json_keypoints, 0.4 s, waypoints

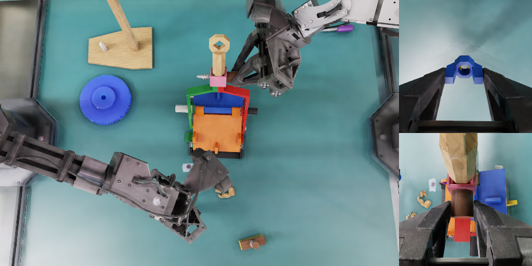R 88 -48 194, -21 71 -67, 94 -4 -33, 19. L -144 80 41, 1 3 -100, -75 -67 -2, 32. Camera -156 -7 792, 22 4 -97, 0 -100 -5
{"right": {"points": [113.1, -133.8, 274.6, 69.4, -47.7, 200.7, 106.5, -49.1, 187.6]}, "left": {"points": [-144.5, 76.1, 160.8, -163.0, 62.3, 40.2, -124.5, 96.7, 41.4]}}

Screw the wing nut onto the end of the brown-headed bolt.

{"right": {"points": [113.0, -133.7, 274.6, 78.4, -47.8, 197.6, 97.3, -48.6, 191.0]}, "left": {"points": [-145.9, 73.9, 177.1, -153.6, 67.4, 57.1, -138.8, 80.9, 57.1]}}
